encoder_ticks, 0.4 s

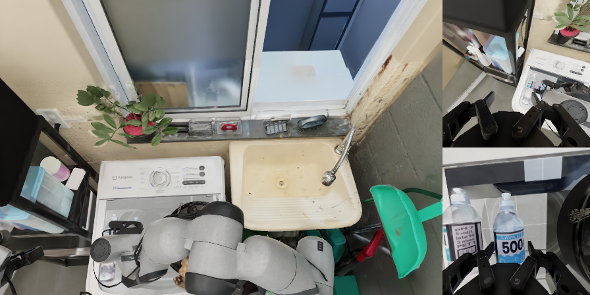R joints 56 41 1 -107 -24 148 99, 372 184 185, 19 -8 -98, -39 -92 0, 81. L joints 5 -63 6 -161 1 125 8, 348 390 591, 46 0 -89, 0 -100 0, 88. Camera 51 -84 1406, 45 -17 -88, -35 -93 0
2680,2514,2062,826,1770,3736,3176,81,2109,1335,2114,213,2061,3474,2139,88

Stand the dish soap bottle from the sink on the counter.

2446,2552,2243,887,1973,3660,2882,80,2109,1335,2114,213,2061,3474,2139,88
